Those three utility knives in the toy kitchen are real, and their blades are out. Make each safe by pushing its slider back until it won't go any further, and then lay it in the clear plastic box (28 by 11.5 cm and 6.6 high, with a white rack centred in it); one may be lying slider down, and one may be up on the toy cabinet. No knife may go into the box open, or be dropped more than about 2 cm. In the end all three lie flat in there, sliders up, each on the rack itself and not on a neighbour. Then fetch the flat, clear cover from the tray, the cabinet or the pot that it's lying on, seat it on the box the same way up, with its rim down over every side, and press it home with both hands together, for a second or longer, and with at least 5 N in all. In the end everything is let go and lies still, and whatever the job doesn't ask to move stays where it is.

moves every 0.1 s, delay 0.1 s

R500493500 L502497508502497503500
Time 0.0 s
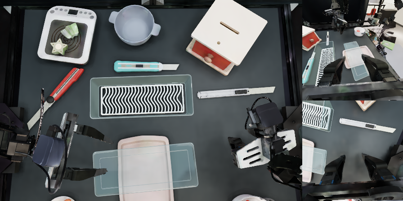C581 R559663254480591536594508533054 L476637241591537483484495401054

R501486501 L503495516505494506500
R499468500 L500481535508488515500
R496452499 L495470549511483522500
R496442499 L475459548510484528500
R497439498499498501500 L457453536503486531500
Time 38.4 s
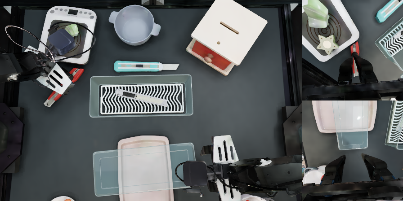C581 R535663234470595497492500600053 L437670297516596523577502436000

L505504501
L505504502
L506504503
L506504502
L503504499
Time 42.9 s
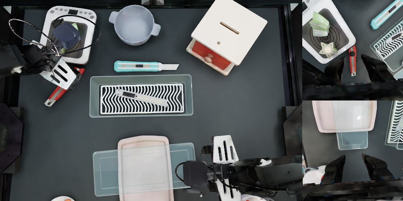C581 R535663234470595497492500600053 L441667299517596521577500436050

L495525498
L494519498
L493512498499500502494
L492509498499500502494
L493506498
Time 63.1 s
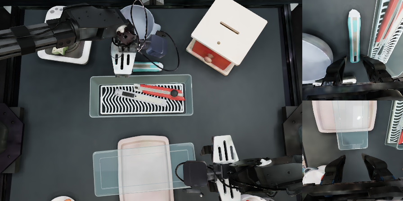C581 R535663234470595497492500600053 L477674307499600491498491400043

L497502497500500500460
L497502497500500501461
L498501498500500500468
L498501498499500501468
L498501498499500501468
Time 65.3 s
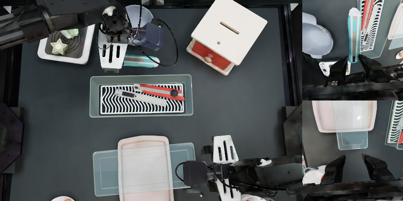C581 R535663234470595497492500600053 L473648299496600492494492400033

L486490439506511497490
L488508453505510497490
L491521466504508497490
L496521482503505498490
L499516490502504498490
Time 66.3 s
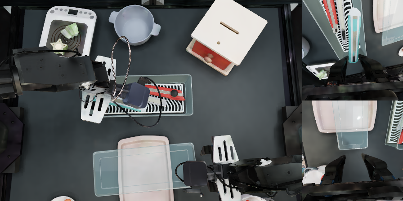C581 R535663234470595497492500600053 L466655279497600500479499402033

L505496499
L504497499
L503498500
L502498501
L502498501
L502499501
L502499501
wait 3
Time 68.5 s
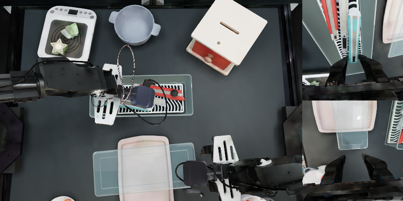C581 R535663234470595497492500600053 L470668278500600500488500401033

L494508497
L494507498
L494507498
L494506498
L495506498
L495505498
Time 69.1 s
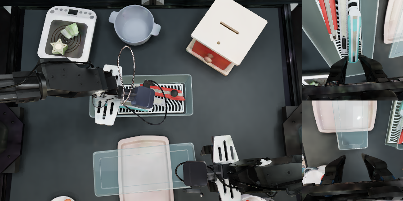C581 R535663234470595497492500600053 L469670278499600500488500401033

L497503499
L498501499
hold
hold
hold
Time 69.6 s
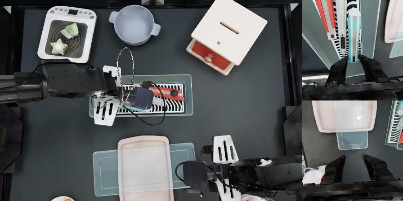C581 R535663234470595497492500600053 L468670278498600500488499401033

hold
hold
L500500500500500499514
L501500500500501499507
L501500500500501500505
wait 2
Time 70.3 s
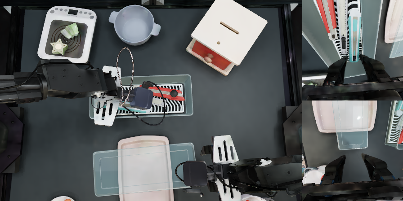C581 R535663234470595497492500600053 L468671278499600499488499401040

hold
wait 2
L500494500
L501487500
L502472500
L503458501
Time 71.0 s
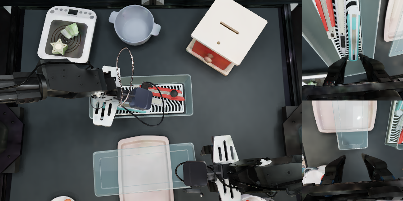C581 R535663234470595497492500600053 L467668277497600499487499401040

L502448497501499497500
L501444494501498496500
L495451474500496494500
L491460457500494492500
L485477441500494491490
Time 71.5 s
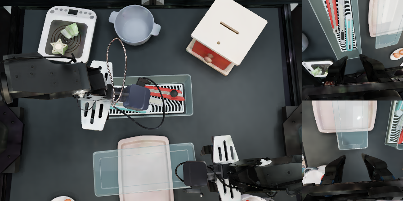C581 R535663234470595497492500600053 L467647270503600500492500400040

L481490432499494491490
L479498430499494491484
L479501430500494491489
L481511438501494492484
L483521444501495492489
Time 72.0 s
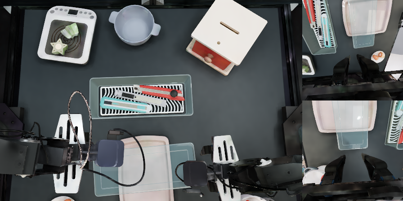C581 R535663234470595497492500600053 L458645238517599501503501400016

L489536463501495493485
L493545477501496493490
L496540490501496495500
L497530495501498497500
L498517499
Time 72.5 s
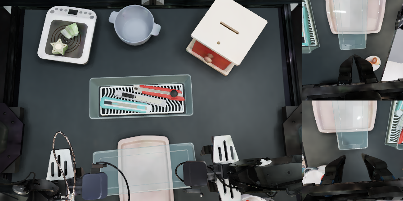C581 R535663234470595497492500600053 L455659227527596503509501400000

L498510501
L499506502
L499505502
L498505502
L499504502
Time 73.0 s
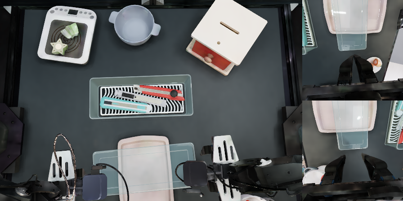C581 R535663234470595497492500600053 L455661227527596504509501400000

L499503502
L499502502
L499501502
L499502501
hold
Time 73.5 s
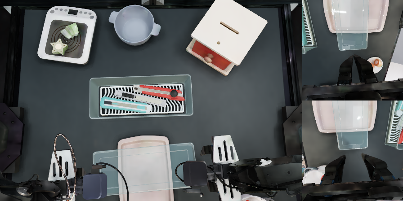C581 R535663234470595497492500600053 L455662227526596504509502400000

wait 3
R501504500 L500504500
R500509501 L500509499
R502519503501499500500 L499517499
R502526504 L498524498
R502526505 L498524498
R501522504 L499521498
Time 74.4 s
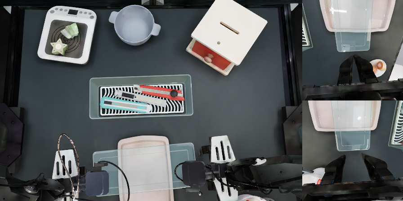C581 R534670234469595497489500599053 L454669227526596505511502401000

R502516503 L499514498
R502512502 L499510498
R502507502 L499505498
R500504502 L499502499
R498502502 L501500499
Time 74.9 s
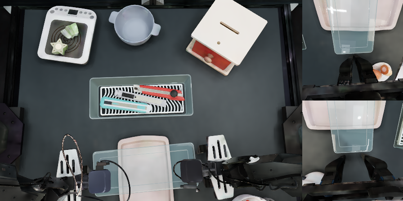C581 R534674234469595497490500599053 L454674227526596504510502401000

R496501502 L502500499
R493500501 L504499499
R491499501 L505499499
R492499501 L508498499
R493500501 L511497499
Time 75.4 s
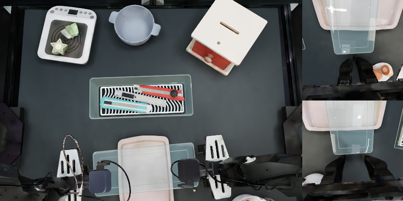C581 R533674234470595498490500600053 L454674227526597505510502400000

R491499500 L513497500
R491499500 L514496500
R491499500 L514495500
R492499500 L514494501
R491498500 L514494500
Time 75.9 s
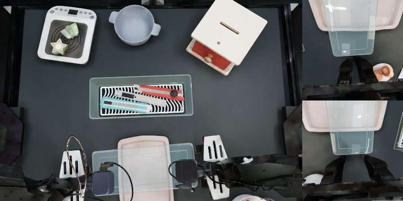C581 R532674234471596498490499599053 L455675227523597505508503400000

R491499499 L513494500
R491499500 L514494500499498497500
R492499500 L514494501499499497500
R492499500 L514494501499499497500
R491499500499501503500 L514494500499499497500
R492499500 L514494500499499497500
R491499500 L514494500498499497500
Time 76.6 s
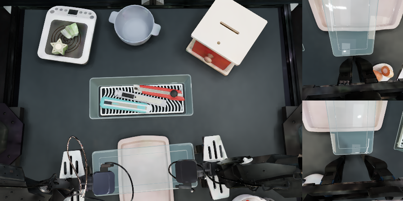C581 R532674234471596498489499599053 L455675227523597506509504400000

R492499500 L514494501498499497500
R492499500 L514494500499499496500
R492499500 L514494500499499496500
R492499500 L514494501499499496500
R492498500 L514493500499499496500
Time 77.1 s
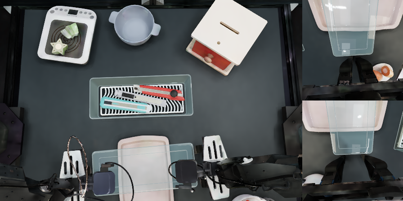C581 R532674234471596498489499599053 L455675227522597505508504400000

R492498500 L513493500499499497500
R491495500 L514490501499499497500
R491492500 L514487501498499496500
R492483500 L514478500498499496500
R492474500 L514470500498498496500
R490472500499501503500 L513470500498499496500
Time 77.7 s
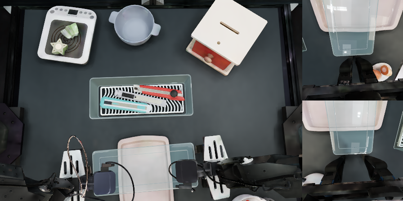C581 R533672234473596498490499599053 L455672227522597506509504400000

R490474500499501504500 L511475500499499496500
R490481499499501504500 L511482499499499496500
R489486499499501504500 L512486499499499496500
R489489498498501504500 L511490499498500496500
R489490498498501504500 L511490498498500496500
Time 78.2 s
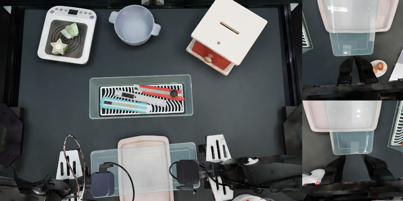C581 R533669235473596499490499599053 L455668227522597506509504400000

R489490498499501504500 L511490499498499496500
R489490499499501505500 L511490499499500496500
R490490499499501504500 L511491500499499496500
R490491499499501504500 L511492499499500497500
R490491499498501504500 L511492499499500496500
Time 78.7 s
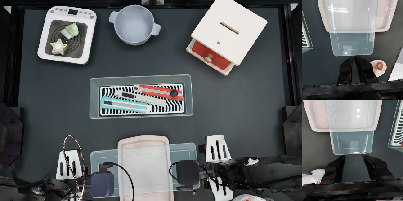C581 R533668235473596499490498599054 L456667227522597505509504400000

R489491499498501504500 L510492499499499497500
R490491499499501504500 L511492499499500496500
R489491499499501505500 L510493499499500497500
R489491500499501504500 L510492499499500497500
R489491500499501504500 L510493499499500497500
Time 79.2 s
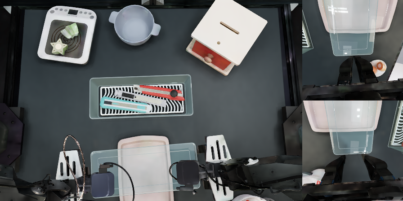C581 R533668235473596499490499599054 L456667227522597506509504400000

R489491499499501504500 L510493499498500496500
R489487500499501505500 L510489500499500496500
R490483502498501504500 L510486502499499496500
R489473505498501504500 L509477506499499497500
R490466508499501504500 L509470509499500497500
R490461515499501504500 L510464516499499497500
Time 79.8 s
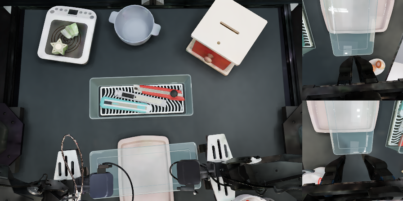C581 R533663236473596498490499599054 L456662228523597505508503400000

R490459519499501504500 L509462521499499497500
R489466530499502504500 L508470533499499497500
R489474537499503504500 L507478541498499497500
R489483546499504504500 L506486551499499497500
R487486550499504505500 L504492557499499497500
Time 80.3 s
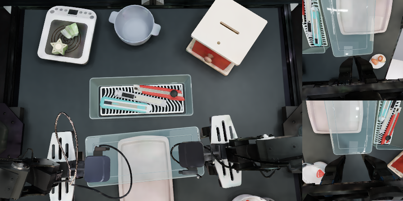C581 R533654249474597499490499599054 L456653241523597503505502400000

R486489552499504505500 L503495559499499497500
R486489551499504505500 L503496558499499497500
R487491550499504504500 L503497556499499497500
R487493550499504504500 L504497555499500497500
R488497543499503503500 L505499548499500496500
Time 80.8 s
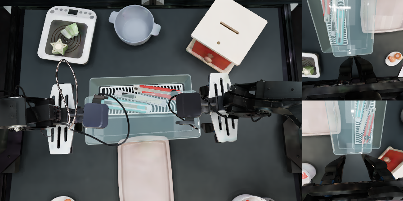C581 R531652273472596500493498600054 L454653267522597502503502400000

R490502537499503502500 L506502540499499496500
R492508523499502502500 L509505524499499496500
R493511512499502502500 L510508512499499497500
R492508505 L510505504499500497500
R492505501499501503500 L510503501499500497500
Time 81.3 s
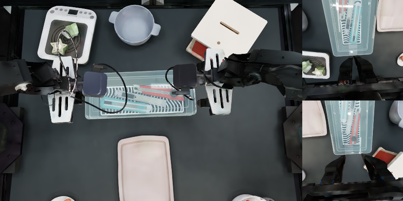C581 R531655283472596500495498600054 L453656279523597502504501400000

R492502498499501503500 L510500498499500496500
R493500497499501503500 L510499497499500496500
R492499496499501503500 L510498496499500496500
R493499497499501503500 L509498496499500497500
R493499497499501503500 L510498496499500497500
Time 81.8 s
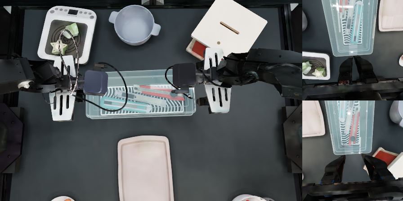C581 R531656284472596500495498600054 L453657280522597501504501400000

R492498496499501503500 L510497496499500497500
R493499496 L510497496500500496500
R493499496 L510496496500500496500
R493499496 L510496496500500496500
R493500494 L510497494499500496500
R493500491 L510498493499500496500
R494502490 L510500492499500496500
R494503489 L511501491499500497500
R494503490 L511501491499500497500
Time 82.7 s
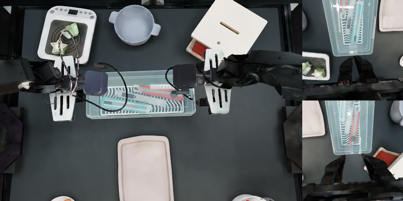C581 R531657283471596500496498600054 L453658279523597502504501400000

R493502491 L510501492499500497500
R493501492 L510500493500501497500
R493500492 L509499493500501497500
R492500493 L509498493499501497500
R492500493 L510498494499500497500
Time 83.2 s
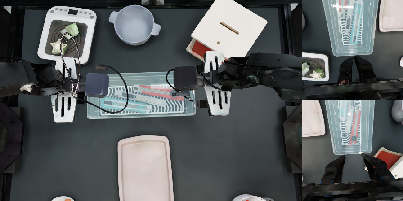C581 R531658283471596501496498600054 L453659279523597502504501400000

R493499493 L510498494499500497500
R493499493 L509497494499501497500
R493499493 L510497494499501496500
R493499493 L510497494499500496500
R493499493 L510497495499500497500
R493499493 L509497495499501497500
R493498493 L509497495500501496500
R492500491 L508498494499500497500
R492503492 L508502495499500497500
R493506492 L508505495500501497500
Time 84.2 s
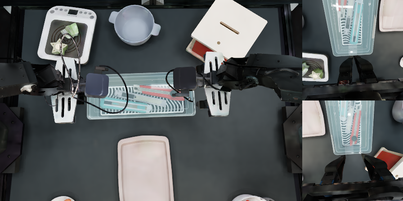C581 R531658282471596501496498600054 L453660278523597502504501400000

R493507493 L509507495500501497500
R493507493 L509508495499501497500
R493507493 L508507495499501497500
R493506494 L508506495499500497500
R493504493 L508503495499500497500
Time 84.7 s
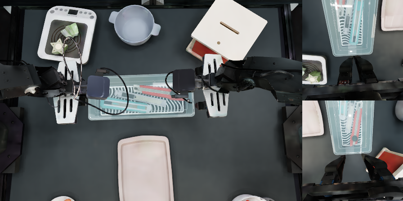C581 R531661282471596501496498600054 L453663278523597502504501400000

R493503494 L509500496499500497500
R493501493 L509498496499500497500
R494502493 L508498496
R495502493 L507498495
R496502494 L505499496
R496502493 L505498495
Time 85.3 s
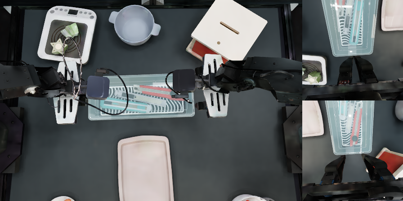C581 R531661282471596501496498600054 L453663278523597501504501400000

R497502494 L503499495
R498503494 L502499496
R499503494 L501501496
R501502494 L501500496
R502501494 L499500496
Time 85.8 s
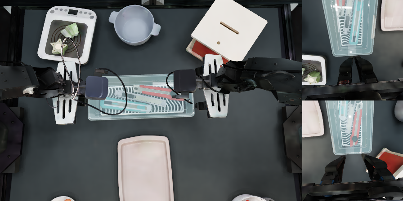C581 R530661282470595501496498600054 L453663278525597502504501400000

R503500494 L499499496
R504500494 L497501497
R505500495 L496501497
R507500495 L495501497
R506501496 L496500497
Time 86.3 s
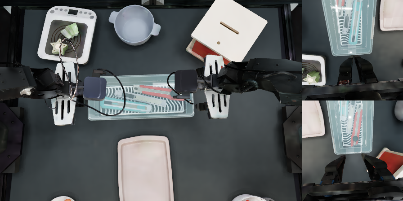C581 R531661281469595500497498600054 L452663277526597501504500400000

R505502496 L497501498
R504503497 L497501498
R504504497 L497504498
R503505497 L498505498
R504507497 L499505499
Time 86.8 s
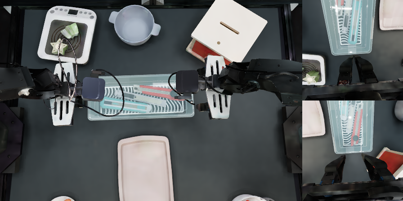C581 R531661281468595501497498600054 L452663277526596501504500400000

R500500500500500500500 L500500500500500500500
R500500500 L500500500
hold
hold
hold
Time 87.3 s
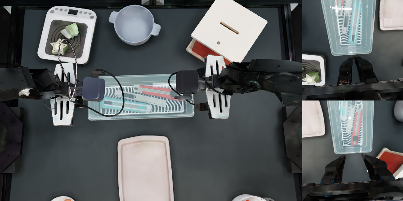C581 R531661281468595501496498600054 L452663277527596501504501400000

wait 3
R503500500 L497499500
R506501500 L494499500
R507491500 L493488499
R508481500499500499500 L495477499
R501479501 L501474500499501501500
R492482502499501500500 L509475502
R484489502 L518485503
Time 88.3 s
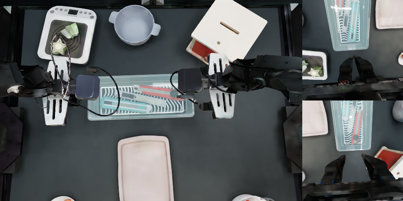C581 R531655281469595499496500600054 L451656277525597500503499400000

R480495502 L524492504
R485504500 L522501502
R491509499 L516507500
R496510499 L510508499
R498508499 L507507499
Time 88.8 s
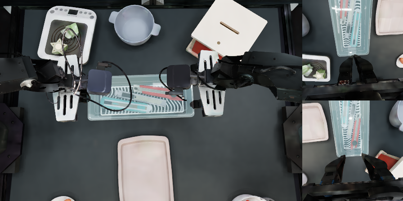C581 R526656282469595500497500600054 L457656279525597501504500400000

R499505498 L505504499
R500503498 L503502498
R501503497 L502501497
R501503498 L502501497
R501503498 L502501497
R501502498 L502501497
R501501498 L502501497
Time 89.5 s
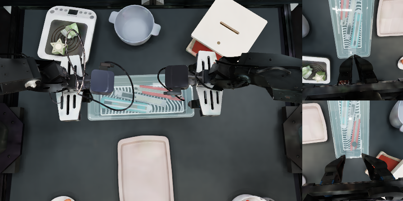C581 R525657282468595500497499600054 L458657279526597501504500400000

R502502498 L501500498
R502502499
R502501499
hold
hold
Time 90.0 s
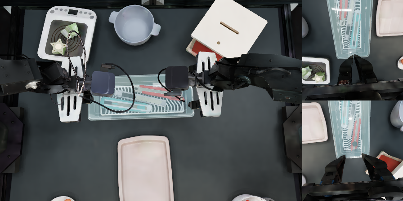C581 R526657282469595499497500600054 L458657279526597500503500400000

hold
hold
R499501500 L500501500
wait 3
R501508500 L499508499
R500508500 L499510500
R501507500 L499509500
R502505500 L498506500
